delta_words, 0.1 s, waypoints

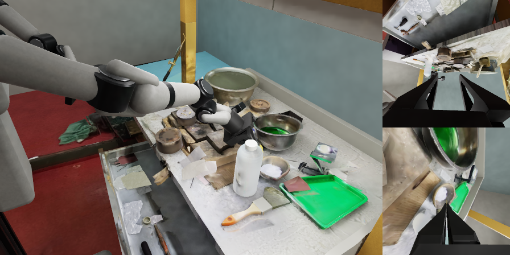R 197 534 682, 71 70 -4, 68 -71 -17, 0. L -281 463 843, 72 69 -6, 5 4 100, 46. Camera 839, 0 57 82, 100 0 0

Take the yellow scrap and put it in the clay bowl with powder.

R right 3 down 6 away 1 tipaway 0 close 1 L left 3 down 2 away 4 ccw 1 open 2
